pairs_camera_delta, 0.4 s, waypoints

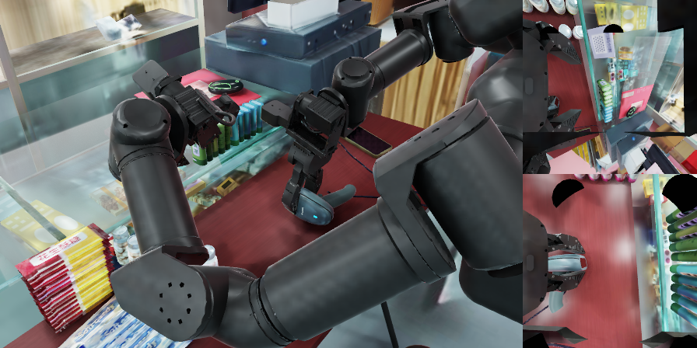R 85 64 1065, -11 74 66, 69 -42 59, 49. L -108 -63 953, 3 24 97, 73 -67 14, 108. Camera 694, 0 -82 -57

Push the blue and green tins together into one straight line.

R: position x=+0 y=-2 z=+1 rotation rx=+0.1 ry=+0.1 rz=+0.2 grip=+20 | L: position x=+0 y=+0 z=+0 grip=-1
